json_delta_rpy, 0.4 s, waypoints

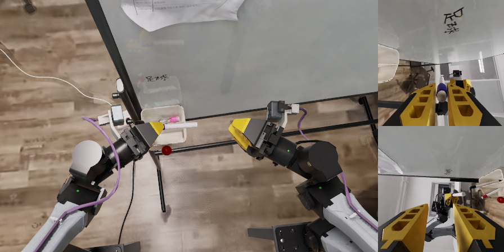R 262 -103 1202, 57 82 6, 7 3 -100, 39. L 292 71 1155, 53 -84 -13, -8 -20 98, 14. Camera 61 23 1914, 29 -3 -96, -11 -99 0

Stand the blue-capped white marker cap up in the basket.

{"right": {"position": {"x": -15.9, "y": -45.8, "z": -18.0}, "rotation": {"roll": -5.8, "pitch": 7.8, "yaw": -4.1}, "grip": 0.43}, "left": {"position": {"x": -5.3, "y": -4.1, "z": -13.6}, "rotation": {"roll": 17.3, "pitch": -4.5, "yaw": -3.2}, "grip": 0.00}}
